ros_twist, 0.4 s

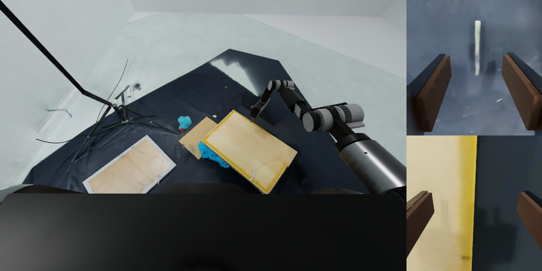R 760 -374 140, 1 1 -100, 75 -66 0, 58. L 98 736 44, -1 0 -100, 30 -95 0, 35. Base. Camera 136 1 947, 51 0 -86, 0 -100 0

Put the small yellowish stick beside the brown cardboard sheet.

right_twist: {linear: {x: 0.000, y: 0.001, z: -0.010}, angular: {x: 0.00, y: 0.01, z: 0.02}}
right_gripper: {position: 0.058}
left_twist: {linear: {x: 0.001, y: 0.000, z: -0.010}, angular: {x: 0.00, y: 0.00, z: 0.00}}
left_gripper: {position: 0.034}
cmd_vel: {linear: {x: 0.000, y: 0.000}, angular: {z: 0.000}}
